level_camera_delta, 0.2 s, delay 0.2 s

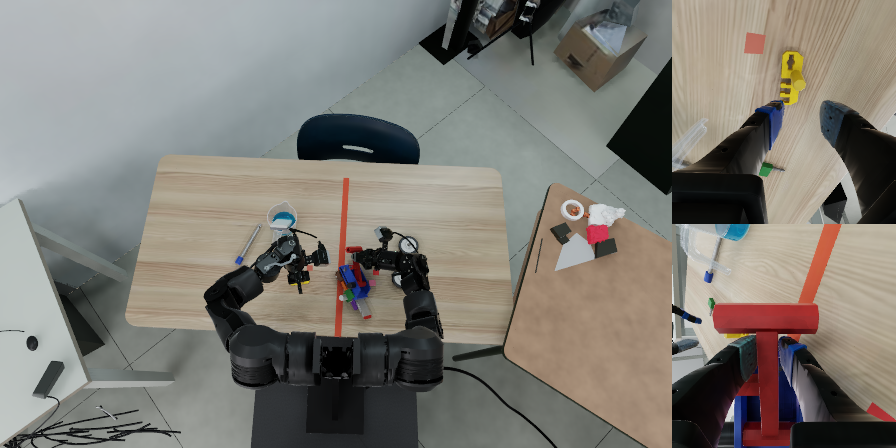R 53 1252 357, -79 55 27, 61 75 24, 14. L -116 1242 299, 6 99 -9, 19 -11 -98, 26. Camera 1324, -1 94 35, 100 1 0

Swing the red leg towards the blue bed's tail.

R500500500500500500486 L530502503510478495501
